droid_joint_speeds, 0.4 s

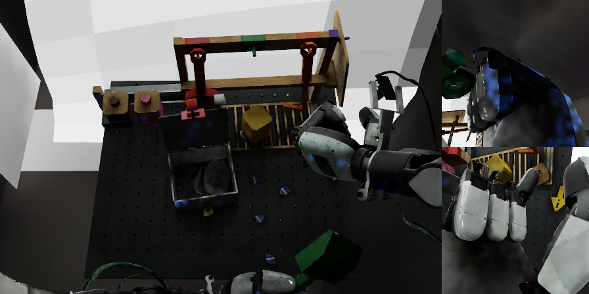R joints 2 -41 53 -155 42 -7, 499 -228 204, 45 -46 -77, -16 -89 43, 31, tips 51 108 75, 54 52 79, 28 80 14, 41 79 -2, 54 79 -14. L joints 49 -82 48 19 -16 -101, 239 -116 134, 57 -66 49, -13 -65 -75, 18, tips 39 -95 72, 39 -51 75, 23 -73 15, 37 -72 0, 53 -72 -12. Camera 147 -12 851, 43 0 -90, -4 -100 -2

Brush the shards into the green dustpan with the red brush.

[0.13, -0.37, 0.33, 0.25, 0.07, 0.09, 0.61, 0.000, 0.000, 0.000, 0.000, 0.000, 0.000, 0.000, 0.000, 0.000, 0.000, 0.000, 0.000, 0.000, 0.000, 0.000, 0.17, -0.23, 0.14, -0.03, -0.31, -0.13, 1.00, 0.000, 0.000, 0.000, 0.000, 0.000, 0.000, 0.000, 0.000, 0.000, 0.000, 0.000, 0.000, 0.000, 0.000, 0.000]
